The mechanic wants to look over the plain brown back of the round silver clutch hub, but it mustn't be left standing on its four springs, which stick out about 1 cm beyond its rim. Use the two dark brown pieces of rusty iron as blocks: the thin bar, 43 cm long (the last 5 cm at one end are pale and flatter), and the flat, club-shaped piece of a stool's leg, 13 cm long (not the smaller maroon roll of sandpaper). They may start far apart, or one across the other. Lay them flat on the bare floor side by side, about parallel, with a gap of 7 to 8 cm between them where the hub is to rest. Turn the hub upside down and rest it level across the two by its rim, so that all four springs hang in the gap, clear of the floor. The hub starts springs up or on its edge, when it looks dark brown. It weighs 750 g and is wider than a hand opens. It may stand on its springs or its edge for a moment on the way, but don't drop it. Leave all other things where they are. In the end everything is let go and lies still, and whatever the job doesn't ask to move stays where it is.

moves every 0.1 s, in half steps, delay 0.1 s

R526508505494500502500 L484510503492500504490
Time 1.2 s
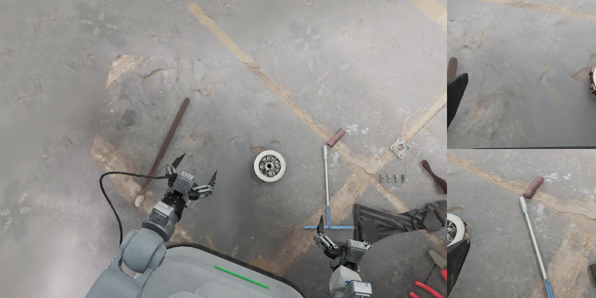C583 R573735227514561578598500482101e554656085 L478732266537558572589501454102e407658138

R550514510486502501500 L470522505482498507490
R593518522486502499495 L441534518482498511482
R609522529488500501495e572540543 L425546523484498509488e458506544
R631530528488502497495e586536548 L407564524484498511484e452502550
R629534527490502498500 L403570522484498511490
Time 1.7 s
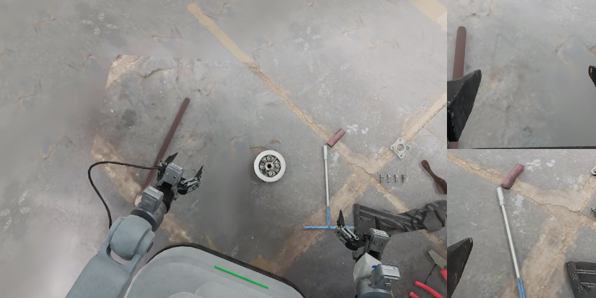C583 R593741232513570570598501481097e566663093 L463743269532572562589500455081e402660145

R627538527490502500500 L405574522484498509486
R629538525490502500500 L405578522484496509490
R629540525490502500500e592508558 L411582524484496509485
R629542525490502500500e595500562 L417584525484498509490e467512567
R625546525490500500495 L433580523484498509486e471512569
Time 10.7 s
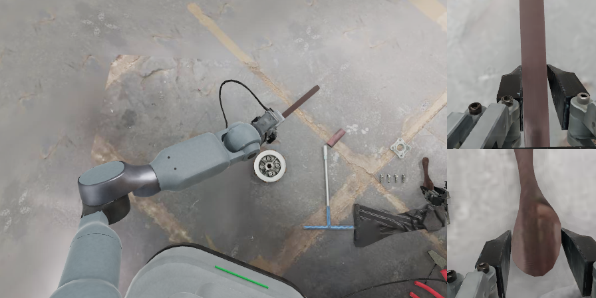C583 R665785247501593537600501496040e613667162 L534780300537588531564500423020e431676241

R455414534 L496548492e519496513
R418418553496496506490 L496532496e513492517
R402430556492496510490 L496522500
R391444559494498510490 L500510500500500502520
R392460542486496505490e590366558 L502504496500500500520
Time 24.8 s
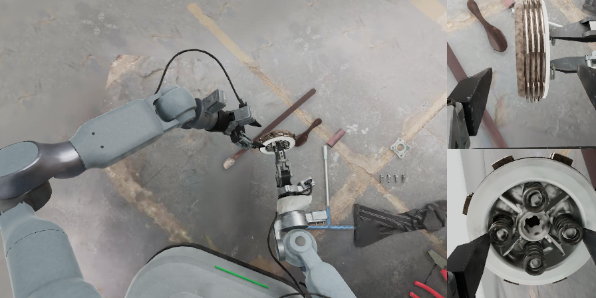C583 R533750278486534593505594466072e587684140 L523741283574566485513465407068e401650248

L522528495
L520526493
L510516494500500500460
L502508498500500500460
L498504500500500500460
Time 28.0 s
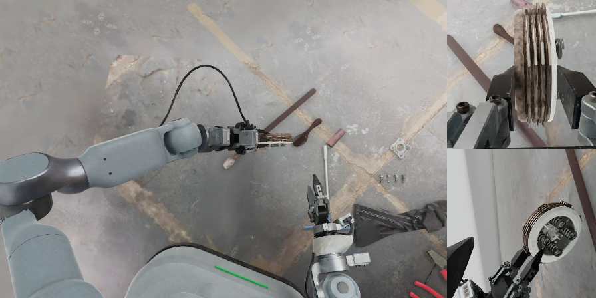C583 R556733253486533593505594468096e606661118 L528749283578561511501516401030e399654243

R541484468 L517506483554510496490e497526470
R531492473 L521506485554508498490
R513500483 L526502489556506498490
R504508490 L523508485554506502490
R498510492 L517516483554504506490
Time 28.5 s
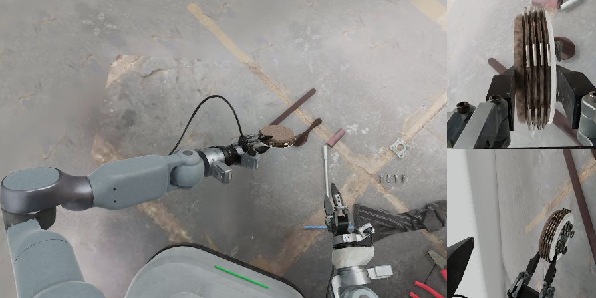C583 R564728248486533593505595468096e612651114 L530753281580549535492566425030e401661237

R500510492 L514518491554502508490
R500510492 L514518491554502510490
R500510492 L512518493556500512490
R498510492 L510516494550500512490e535544471
R498510492 L508514494546500512490e533542469
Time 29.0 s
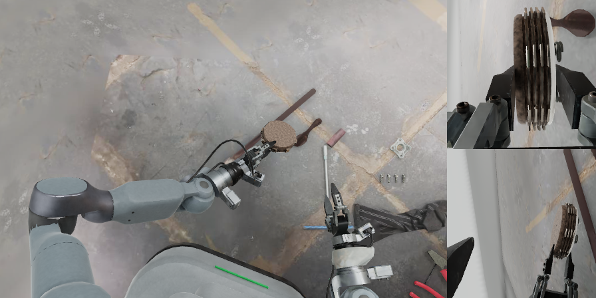C583 R564728248486533593505595468096e613651114 L532759279575537555482591464030e408670233

R500508494 L506510500536496510490
R500508494 L506508504526496505490
R498508494 L506502500514500501490
R498508496 L506496498506502500490
R498508496 L506488502
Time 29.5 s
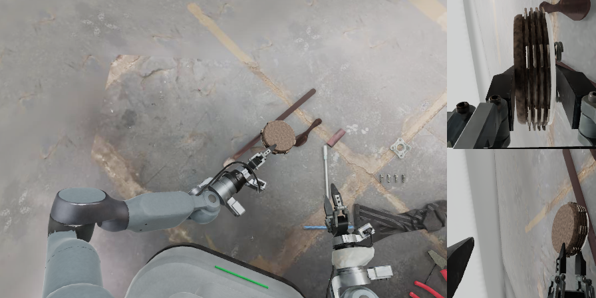C583 R564728248486533593505594468096e613651114 L532763279572532562476595479030e413676229

R500508496 L508484502
R498508494 L510480504506500496490
R498508494 L510482504506500496490
R500508496 L510482502504502496490
R500508496 L510484500
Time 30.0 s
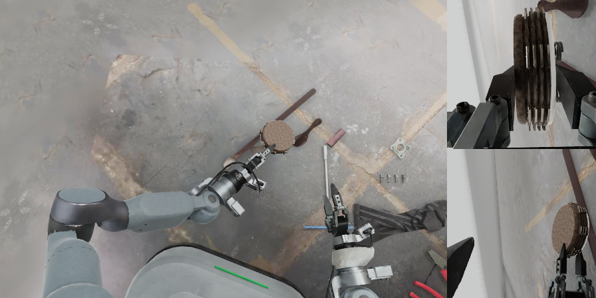C583 R564728248486533593505594468096e613651114 L532763279572532562476595479030e413676229

R500508496 L510484502
R500508496 L510482502
R498508494 L510482502
R500508496 L510482502504500496490
R500506496 L510482502504500496490
R500506496 L510482502504502496490
R498504496 L510484502504502496490
R498504496 L510484502
R498504498 L510482504504500496490
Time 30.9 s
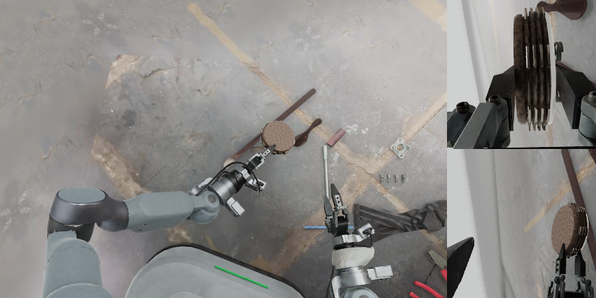C583 R564728248486533593505594467096e613651114 L532764279572532562476595479030e413676229

R498504498 L510482502504500496490
R500504498 L510482502504500496490
R500504498 L510482502504502496490
R498504498 L510482502504502496490
R498504498 L510482502504500496490
R500504498 L510482502504500496490
R500504498 L510482502504500496490
R500504498 L512482503504502496490
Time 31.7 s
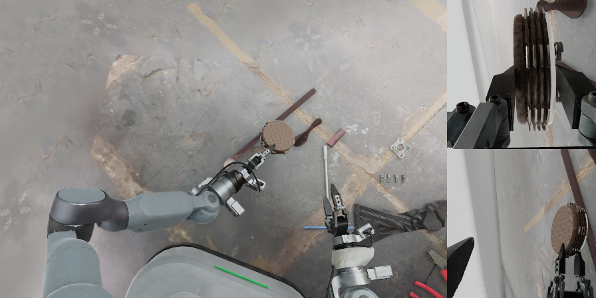C583 R564728248486533593505594467096e612651114 L532764279572532562476595479030e414676229

R498504498 L512482503504502496490
R498504498 L523492515504506494490
R498502498 L533502527502510494490
L538508540502512496490
L538510546502512496490
L538514544502512496490
L538514544502512496490
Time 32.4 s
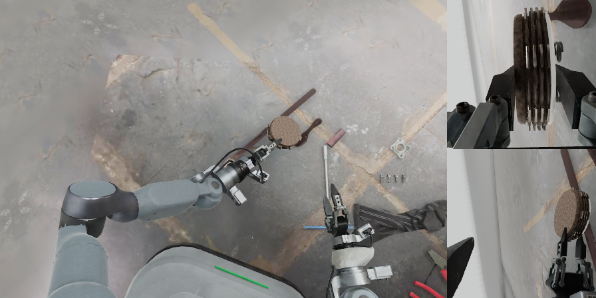C583 R564729248486533593505594467096e612651114 L539769285578532554476595478030e420677233

L532512539504510496490
L529510535504508496490
L517508521504504496490
L510506510
L506500504
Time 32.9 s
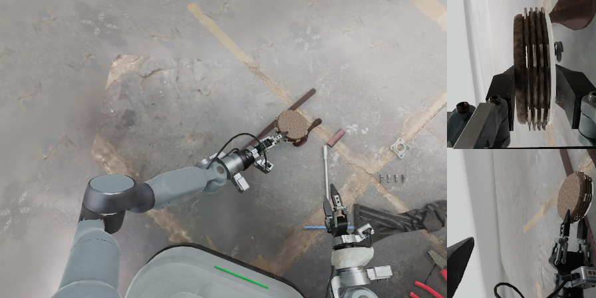C583 R564729247486534593505594467096e612651114 L544774291581531550476595480030e429679235

L508494500
L510488498
L510486498
L510486498
L510488498
L510488498
L510486498
L510486498
L510486498
L510486498
L510486498
L510486498
L508490498
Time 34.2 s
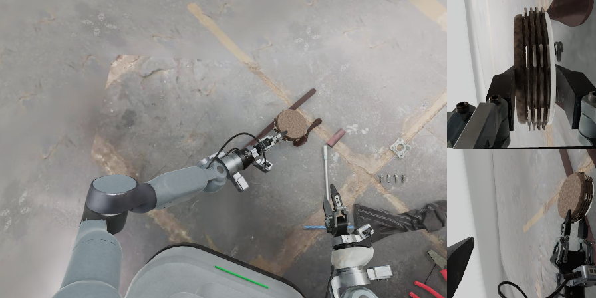C583 R564729247486534593505594467096e612651114 L544774291581530550477595481030e430680235

L506494500
L506496500
L504498500
hold
hold
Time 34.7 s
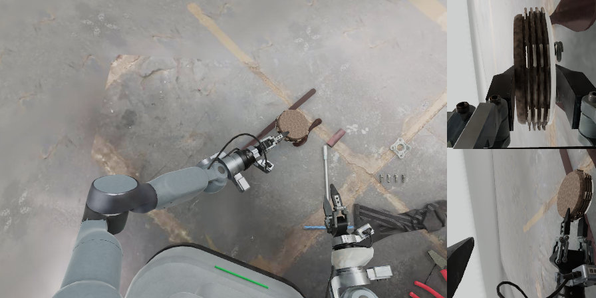C583 R564729247486534593505594467096e612651114 L545774291582529550477596481030e431680234

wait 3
L498504500502494502490
L496510498502490502490
L500516492500492500490
L502516494
L496510504500498500514
L492506506
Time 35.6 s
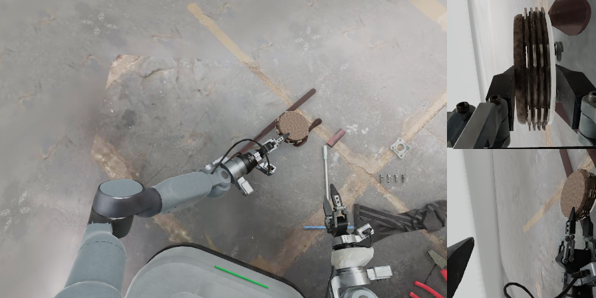C583 R564729247486534593505594467096e612651114 L545776290579529554477596482031e433682232

L494510502498498500510
L492522500
L490526500498500502507
L488530499498500504507
L486532499498498504512
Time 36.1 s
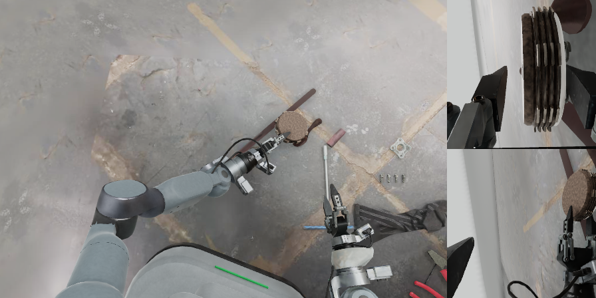C583 R564729247486534593505594467096e612651114 L545777291580527554479596482046e435683232

L488532497498498504508
L488530497498498504505
L488528495
L478522489496500506500
L471516481494500508500
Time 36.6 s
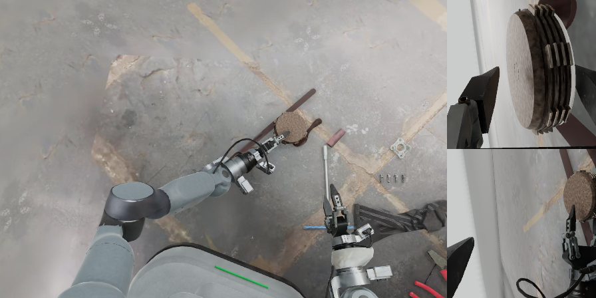C583 R564729247486534593505594467096e612651114 L545780291579528554478596482056e436683231

L459512468489500514500
L456510456487500515500
L456498448485500517500
L458494446483500519500
L472460457483502519500
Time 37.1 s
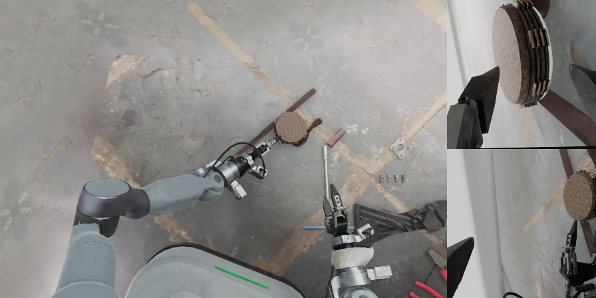C583 R564729247486534593505594467096e612651114 L535779284574542552466591474056e422677234

L487430471483502519500
L499412486485500515500
L503418482487502513500e453454520
L497442478490502512500e464468510
L493454488492500510500
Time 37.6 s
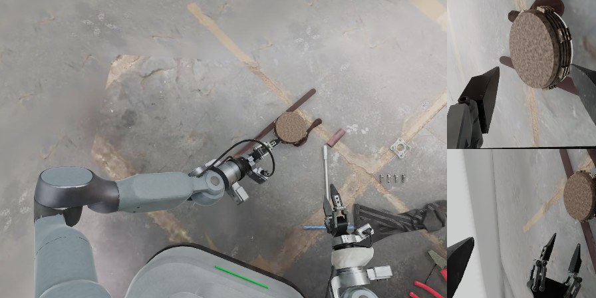C583 R564729247486534593505594467096e612651114 L534761281568557547454582466056e409667240

L492480492494500506500
L492500496
L488516494496500504500
L486516493496500506500
L486516493496498506500
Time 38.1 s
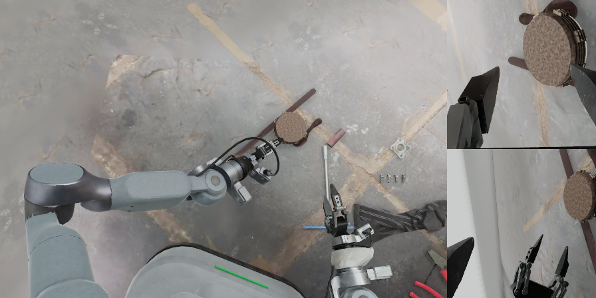C583 R564729247486534593505594467096e612651114 L534757281567558545453581465056e407664241

L486514495
L486516493
L486516491
L486516491
L486516493
L486518493
L486518493
L486518493
L486518493
L486518493
L488514494
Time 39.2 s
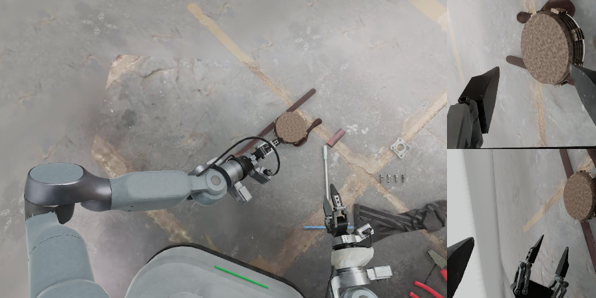C583 R564729247486534593505594467096e612651114 L534757281566559546453580464056e407664241

L492508496
L494506498
L498502498
hold
hold
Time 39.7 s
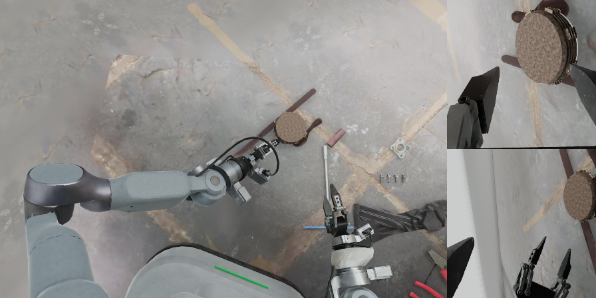C583 R564729247486534593505594467096e612651114 L533758280566560545452580464056e407664241

hold
hold
hold
hold
hold
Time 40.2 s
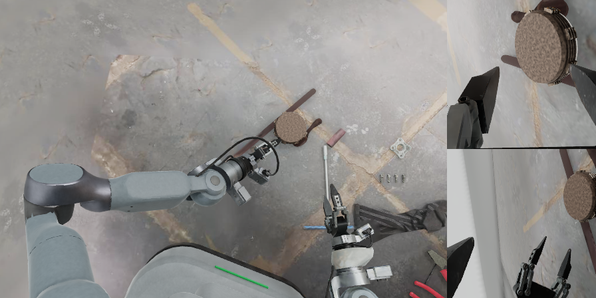C583 R564729247486534593505594467096e612651114 L533758280566560545452580464056e407664241

done
